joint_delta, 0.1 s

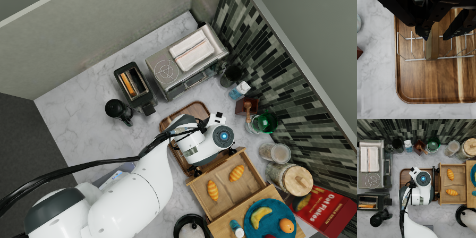R joints 20 6 -18 -133 4 139 -89, 516 18 154, 1 1 -100, -100 4 0, 34. Camera 398 90 1043, 6 8 -100, 86 -52 1

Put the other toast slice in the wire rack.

R517438515485468455556501
